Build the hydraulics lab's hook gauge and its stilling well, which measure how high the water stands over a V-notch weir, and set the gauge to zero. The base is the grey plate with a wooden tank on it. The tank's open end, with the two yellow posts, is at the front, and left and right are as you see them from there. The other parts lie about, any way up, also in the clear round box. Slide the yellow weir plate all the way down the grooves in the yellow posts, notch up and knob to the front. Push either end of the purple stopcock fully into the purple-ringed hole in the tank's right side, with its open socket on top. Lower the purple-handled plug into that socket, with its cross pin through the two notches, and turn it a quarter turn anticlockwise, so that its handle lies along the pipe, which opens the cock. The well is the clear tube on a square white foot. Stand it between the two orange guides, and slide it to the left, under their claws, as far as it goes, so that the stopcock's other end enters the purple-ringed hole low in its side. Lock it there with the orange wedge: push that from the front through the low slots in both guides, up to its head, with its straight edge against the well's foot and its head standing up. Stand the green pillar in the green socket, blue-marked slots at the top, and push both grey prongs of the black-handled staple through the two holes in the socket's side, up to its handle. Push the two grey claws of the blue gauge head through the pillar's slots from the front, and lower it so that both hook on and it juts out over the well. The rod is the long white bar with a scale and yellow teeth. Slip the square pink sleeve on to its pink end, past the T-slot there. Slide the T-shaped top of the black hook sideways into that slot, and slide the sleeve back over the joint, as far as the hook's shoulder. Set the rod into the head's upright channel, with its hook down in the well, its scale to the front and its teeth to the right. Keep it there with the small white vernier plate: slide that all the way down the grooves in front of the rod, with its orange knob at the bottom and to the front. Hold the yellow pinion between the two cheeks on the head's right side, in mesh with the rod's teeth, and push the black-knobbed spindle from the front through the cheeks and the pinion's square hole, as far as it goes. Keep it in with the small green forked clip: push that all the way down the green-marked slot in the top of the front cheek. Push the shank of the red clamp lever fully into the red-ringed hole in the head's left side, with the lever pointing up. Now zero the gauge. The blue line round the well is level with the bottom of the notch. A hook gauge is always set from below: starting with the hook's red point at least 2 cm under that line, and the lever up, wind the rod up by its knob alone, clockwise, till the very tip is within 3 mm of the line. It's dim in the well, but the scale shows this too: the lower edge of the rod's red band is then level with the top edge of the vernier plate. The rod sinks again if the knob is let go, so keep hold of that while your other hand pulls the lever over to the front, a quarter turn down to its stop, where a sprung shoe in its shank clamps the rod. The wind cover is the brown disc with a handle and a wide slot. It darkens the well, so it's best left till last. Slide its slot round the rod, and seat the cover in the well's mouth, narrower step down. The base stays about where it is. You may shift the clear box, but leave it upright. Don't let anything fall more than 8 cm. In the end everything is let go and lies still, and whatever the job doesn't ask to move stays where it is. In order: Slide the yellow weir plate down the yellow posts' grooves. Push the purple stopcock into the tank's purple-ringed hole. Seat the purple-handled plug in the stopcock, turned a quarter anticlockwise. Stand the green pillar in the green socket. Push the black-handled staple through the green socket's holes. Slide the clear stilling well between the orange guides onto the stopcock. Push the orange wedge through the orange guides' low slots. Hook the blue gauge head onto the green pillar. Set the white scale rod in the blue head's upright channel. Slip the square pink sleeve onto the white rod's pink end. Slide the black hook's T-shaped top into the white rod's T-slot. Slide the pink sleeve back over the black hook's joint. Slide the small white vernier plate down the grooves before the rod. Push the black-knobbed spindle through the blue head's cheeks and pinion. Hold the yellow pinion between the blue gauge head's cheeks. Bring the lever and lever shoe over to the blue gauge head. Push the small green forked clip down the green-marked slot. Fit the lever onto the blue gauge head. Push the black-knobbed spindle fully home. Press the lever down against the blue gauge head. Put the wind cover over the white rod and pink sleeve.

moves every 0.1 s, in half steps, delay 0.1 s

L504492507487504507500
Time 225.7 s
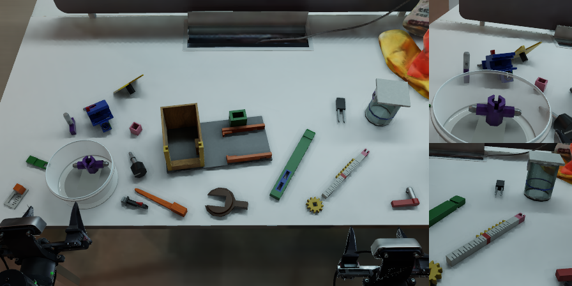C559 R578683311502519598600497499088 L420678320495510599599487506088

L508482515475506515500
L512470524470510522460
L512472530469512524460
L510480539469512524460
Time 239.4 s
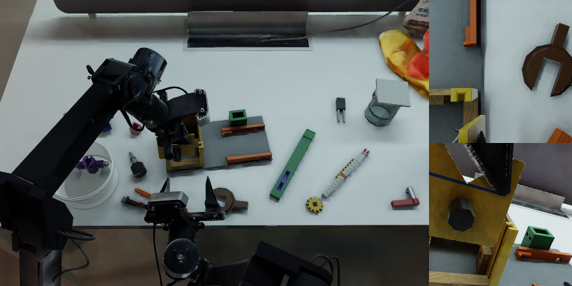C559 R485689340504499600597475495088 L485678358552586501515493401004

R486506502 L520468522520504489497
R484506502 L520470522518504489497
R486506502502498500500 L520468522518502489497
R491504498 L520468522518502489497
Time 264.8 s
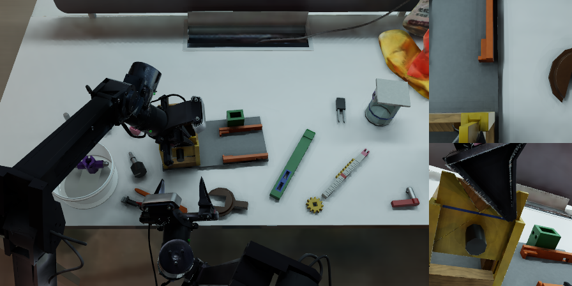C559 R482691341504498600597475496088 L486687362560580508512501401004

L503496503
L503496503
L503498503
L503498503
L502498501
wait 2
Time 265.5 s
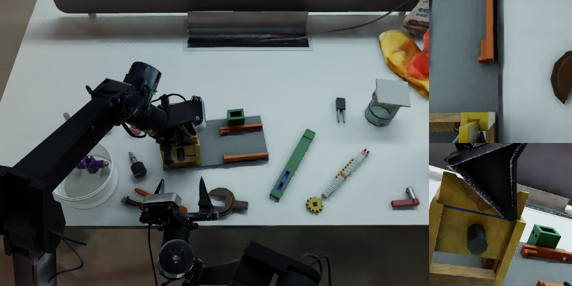C559 R482691341504498600597475496088 L486687363560579508512501401004

hold
L500498500
L500498502500500502497
L500500502
L499504504
L497506503
L498508500
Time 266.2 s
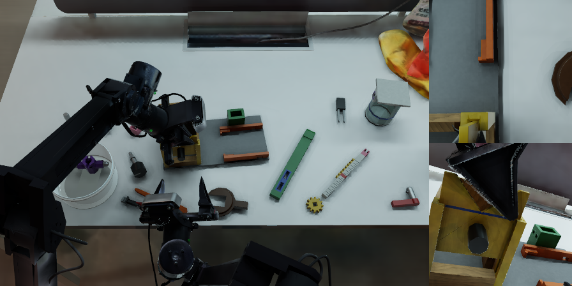C559 R482691341504498600597475496088 L486687363560579508512501401004

L498510499
L498512499
L496512499
L496512501
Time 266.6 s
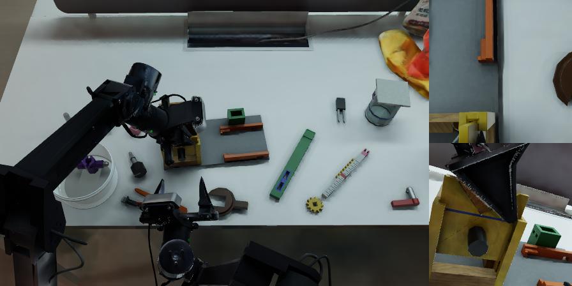C559 R482691341504498600597475496088 L487688363561579509512502401004

L496512501
L494512501
L494514501
L496518499
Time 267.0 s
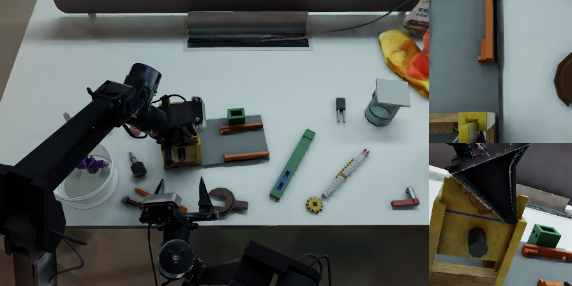C559 R482691341504498600597475496088 L487688363561578509512502401004

L495520497
L493522496498498507498
L493524498498498509498
L493526498498498509498
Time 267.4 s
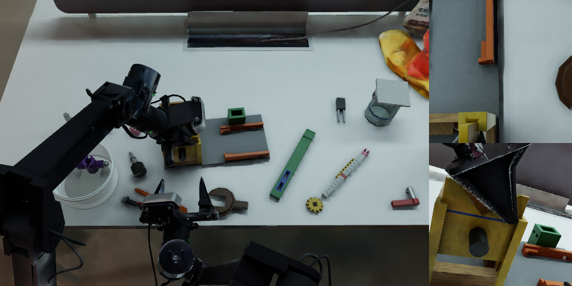C559 R482691341504498600597475496088 L487688363563577509512502401004

L491528498498498509498
L491530498496498509498
L489532497497498511498
L490534494497498511498
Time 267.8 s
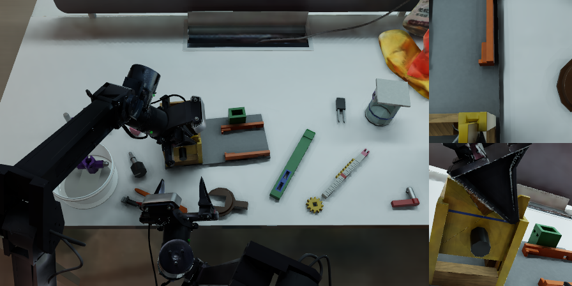C559 R482691341504498600597475496088 L487688364564576510512503401004

L488536495497498511498
L488538495495498514498
L488538495495498514498
L488538495495498514498
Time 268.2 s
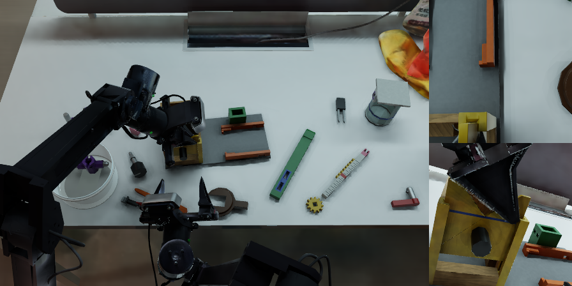C559 R482691341504498600597475496088 L488688364565576510512503401004

L488538495495498514498
L488538495495498514498
L488538495495498514498
L488538495495498514498
L488538495495498514498
L488538495496498516498
L488538495496498516498
L486538493496498516498
L486538493496498516498
L488538493496498516498
L486538495496498516498
L488532495495498514498
L489524497497498511498
L491518496496498509498
L493512498498500507498
L494506500498500507498
L496498499499500504498
L496494499
L498490500499498504498
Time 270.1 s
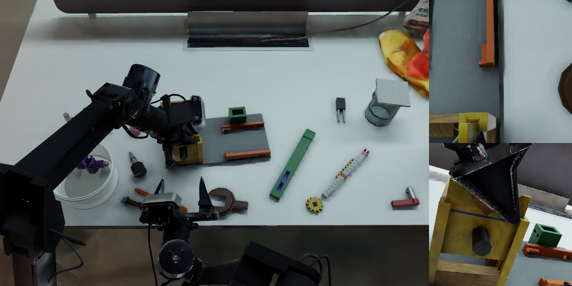C559 R482691341504498600597475496088 L488688364565576510512503401004

L498492500
L496496501
L496496501
L496498501
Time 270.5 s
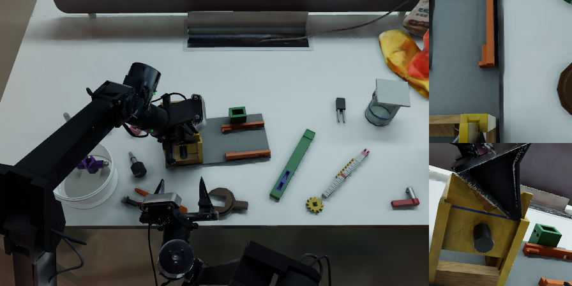C559 R482691341504498600597475496088 L488687364564576510512502401004

L496498501
L496498501
hold
hold
hold
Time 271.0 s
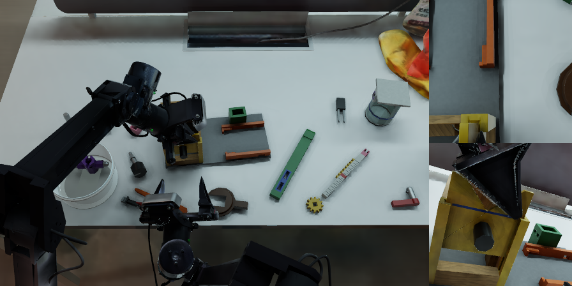C559 R482691341504498600597475496088 L488687364564576510512502401004

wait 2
L498500500500500498498
L499504502
L500506502
L500506502
L502508500
L502512500
L501514498
L500514500
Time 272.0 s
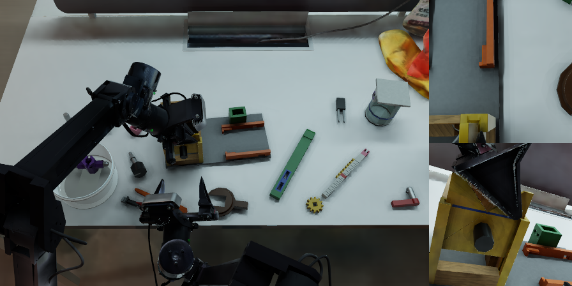C559 R482691341504498600597475496088 L488687364564576510512502401004

L498514500
L499514502
L499516502
L500518502
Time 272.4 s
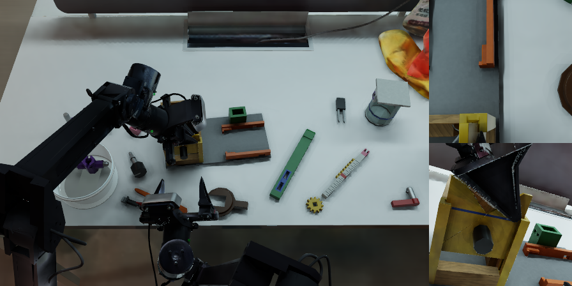C559 R482691341504498600597475496088 L488687364565576510512502401004

L500520500
L500522498
L500522498
L496524501
L496526501
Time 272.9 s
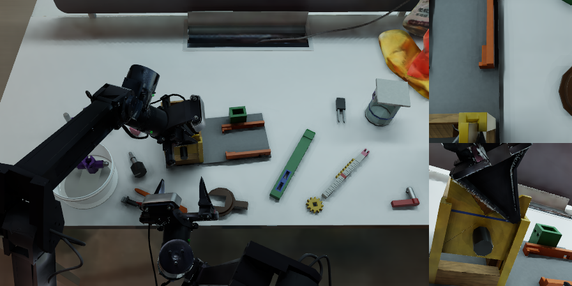C559 R482691341504498600597475496088 L488688364566575510513502401004

L496528501
L495530503500498506498
L494532501498498507498
L494534500498500507498
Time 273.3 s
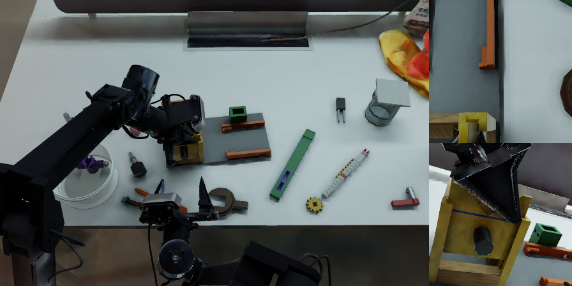C559 R482691341504498600597475496088 L488688365566574510513503401004

L494536500498500507498
L494536500498500507498
L493536498498500509498
L493536498498500509498
L493536498498498509498
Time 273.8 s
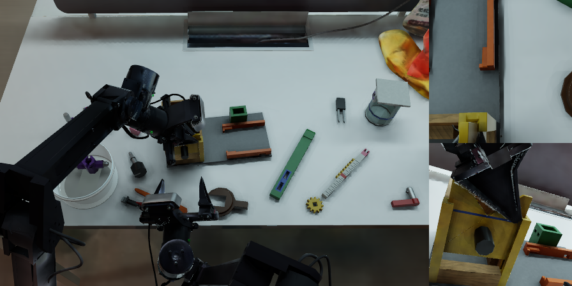C559 R482691341504498600597475496088 L488688365567573511513503401004

L493536498498498509498
L493536496496500509498
L491538496497500511498
L491536496497500511498
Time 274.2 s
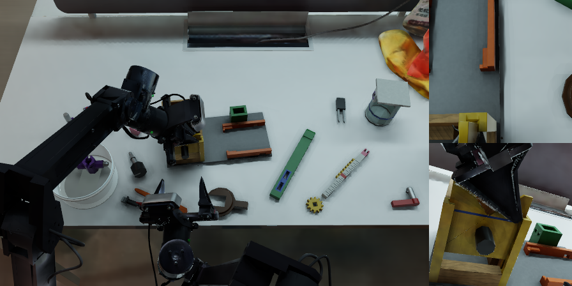C559 R482691341504498600597475496088 L489688365568573511513503401004

L491536496497500511498
L491536496497500511498
L491536496497500511498
L491538496497500511498
L491536496497500511498
L491536496497500511498
L493530496496500509498
L493524498498500509498
L493516498498500507498
L493510498
L496506499499500504498
L496500499
L498494499
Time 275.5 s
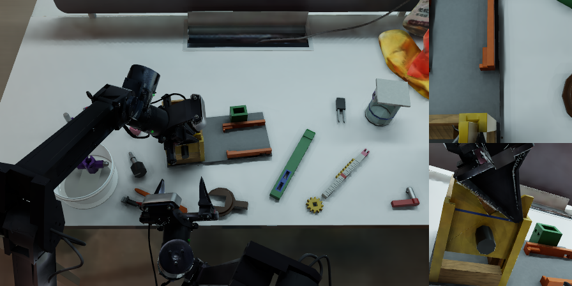C559 R482691341504498600597475496088 L489688365567574511513503401004

L500490498
L500492498
L500494498
L501496498
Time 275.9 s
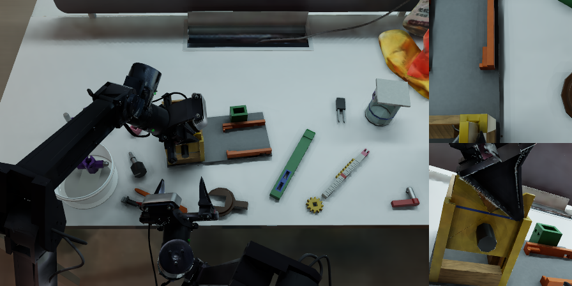C559 R482691341504498600597475496088 L489687365566575510513503401004

L500496498
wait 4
L500498500500500498498
L498498500
L499502502
L499504502
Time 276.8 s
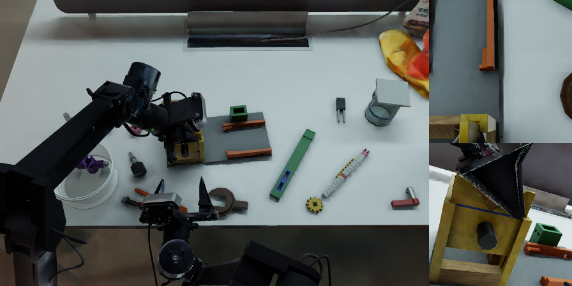C559 R482691341504498600597475496088 L489687365566574510513502401004

L499508502
L500510500
L500512500
L500514498
L500516500
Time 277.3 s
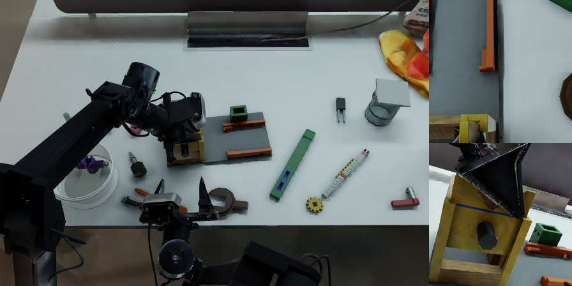C559 R482691341504498600597475496088 L489686365567573510513502401004

L499518502
L499520502
L499522504
L499524502
L500526500
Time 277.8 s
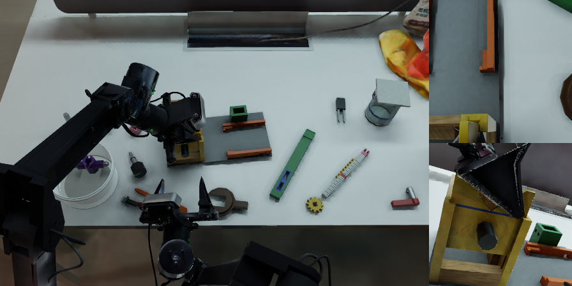C559 R482691341504498600597475496088 L489687365568573510513503401004

L500528500
L498528500
L497528503499496504498
L497528503500496506498
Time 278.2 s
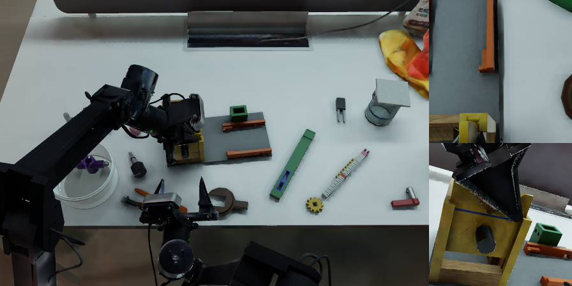C559 R482691341504498600597475496088 L489688365569572510512502401004

L497528505498496507498
L495530505498498507498
L495532505498498507498
L496534501498498507498
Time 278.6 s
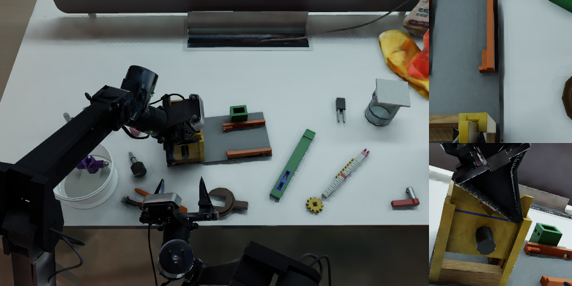C559 R482691341504498600597475496088 L489688365569572511512503401004

L496536501498496509498
L496536501498496509498
L494536501498496509498
L494536501499496511498
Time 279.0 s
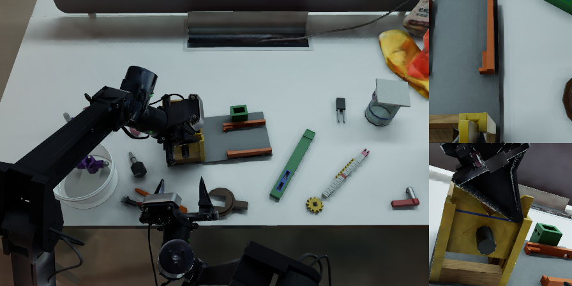C559 R482691341504498600597475496088 L489688365570571511512503401004

L494536501499496511498
L494536501497496511498
L494536501497496511498
L494536501497496511498
L494536501497496511498
L494534501497496511498
L494534501497496511498
L494534501497496511498
L494534501497496511498
L494534501497496511498
L494534501497496511498
L494528501498498509498
L494520501498498509498
L494514501498498507498
L496508501
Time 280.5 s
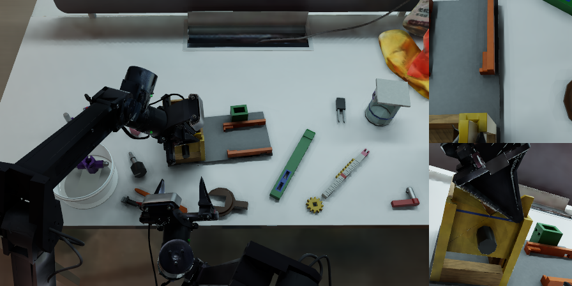C559 R482691341504498600597475496088 L489688366570570511513503401004

L496504501499498504498
L496498501
L496492501
L496488501
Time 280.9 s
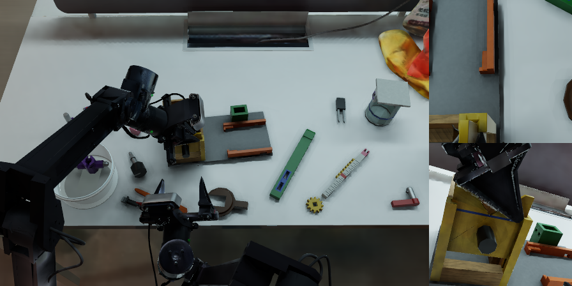C559 R482691341504498600597475496088 L489688366569571511512503401004

L498490499
L500490498
L500490498
L500492498
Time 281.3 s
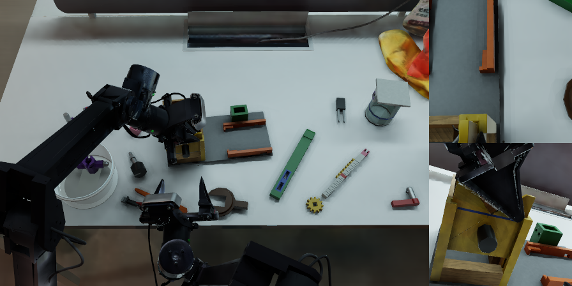C559 R482691341504498600597475496088 L489688366568572511513503401004

L500492498
L500490498
L500492498
L500494498
L500496498
L500496498
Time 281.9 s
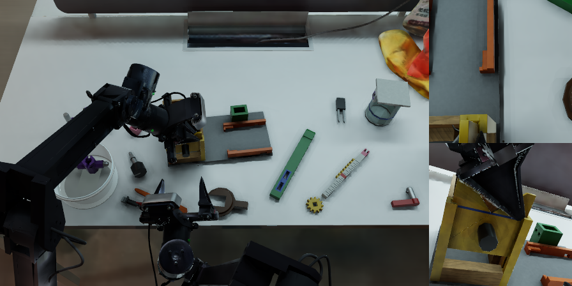C559 R482691341504498600597475496088 L489687366568572511513503401004

L500496498
L500496498
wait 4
L498496500499500496498
L499500502
L499504502
L500510502
L500514500
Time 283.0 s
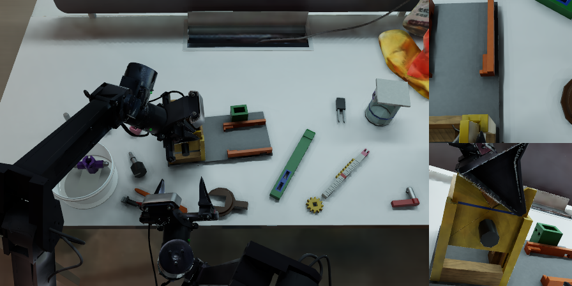C559 R482691341504498600597475496088 L489686366570571510513502401004

L500516500
L500518498
L500520500
L500522502
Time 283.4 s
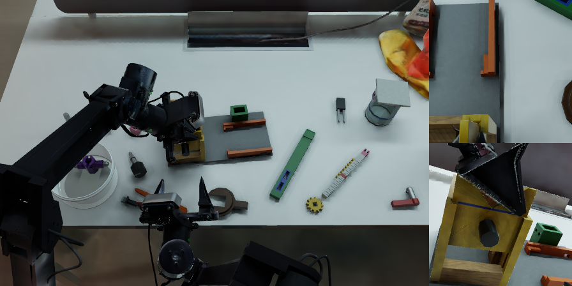C559 R482691341504498600597475496088 L489686366570570511513503401004

L500524502
L499526502
L500528502
L500530500
L500532500
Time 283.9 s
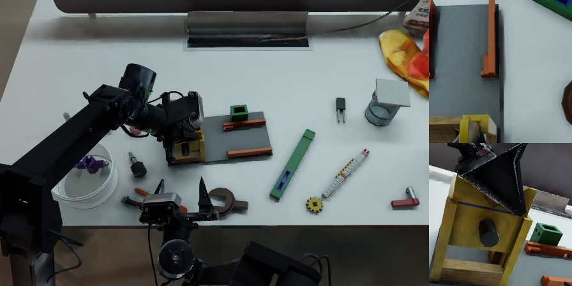C559 R482691341504498600597475496088 L489686366571570511513503401004

L500536500
L500538500498500507498
L499540502498498507498
L497542505498498509498
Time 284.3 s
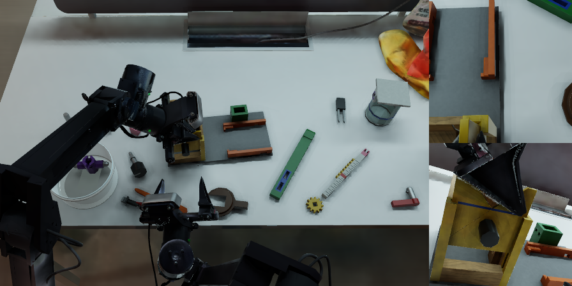C559 R482691341504498600597475496088 L489686366572568511513503401004

L495544505498498509498
L495546505498498509498
L497548503498498509498
L497548503498498509498
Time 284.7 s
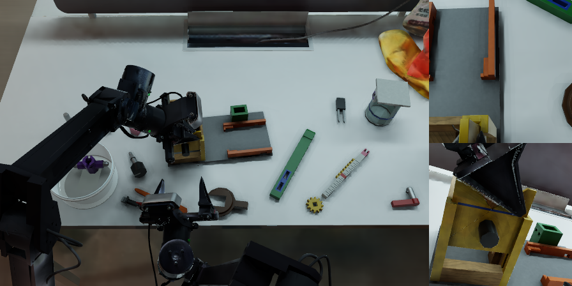C559 R482691341504498600597475496088 L489686366572568511513503401004

L495548503499498511498
L495544503497498511498
L495544503497498511498
L495542503497498511498
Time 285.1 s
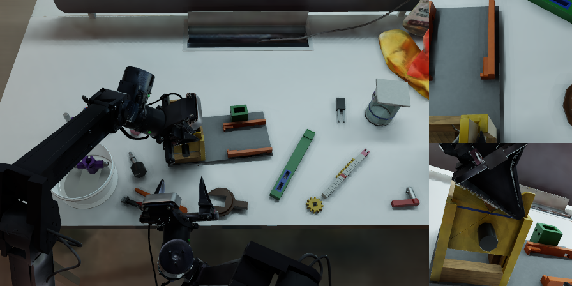C559 R482691341504498600597475496088 L489687366573568511513503401004

L495540503499498511498
L495534503499498511498
L495532503501498510498
L495532503501498510498
L495532503501498510498
L495532503499498511498
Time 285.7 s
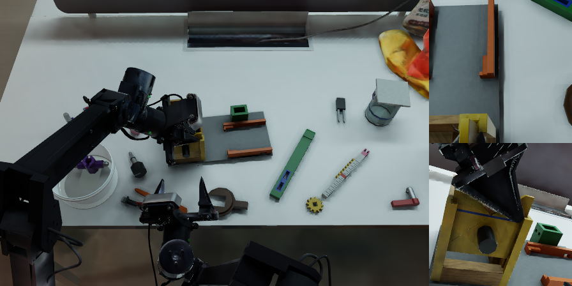C559 R482691341504498600597475496088 L489688366573568511513502401004

L495532503499498511498
L494532501499498511498
L494532501499498511498
L494532501499498511498
L494532501499498511498
L494526501500498508498
L495520503500498508498
L495512503500498506498
L495506503
L496502501499498504498
L496496501500500502498
L496490501
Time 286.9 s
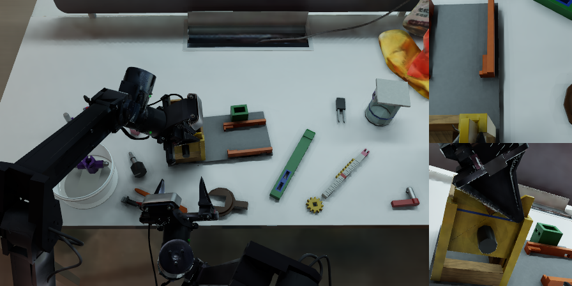C559 R482691341504498600597475496088 L489688366572568511513502401004

L498486500
L500486500
L500488500
L500488500
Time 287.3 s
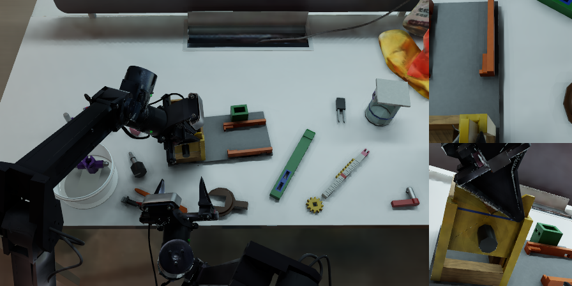C559 R482691341504498600597475496088 L489688366571570511513502401004

L500490500
L500490500
L500490500
L500490500
L500492500
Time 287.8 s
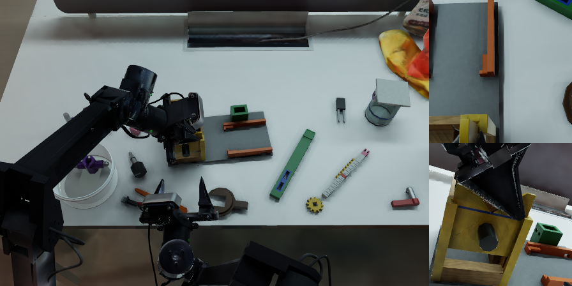C559 R482691341504498600597475496088 L489687366571570511513502401004

L502494500
L502496500
L500496500
hold
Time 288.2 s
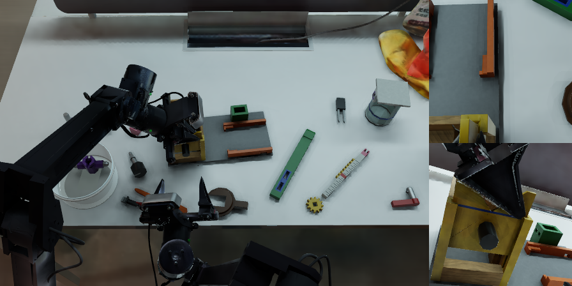C559 R482691341504498600597475496088 L489687366571569510513502401004

hold
L501498496
L499500490500498498498
L498500486
L500502484
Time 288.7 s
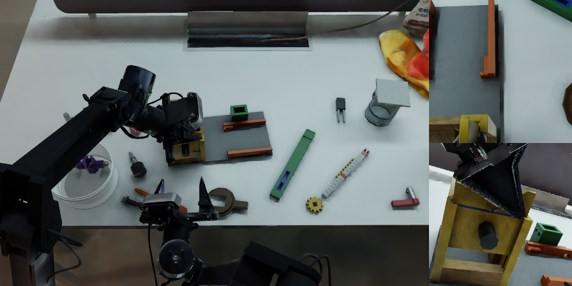C559 R482691341504498600597475496088 L489687365572569512513503401004

L499502482
L501504479
L500504477
L500506477
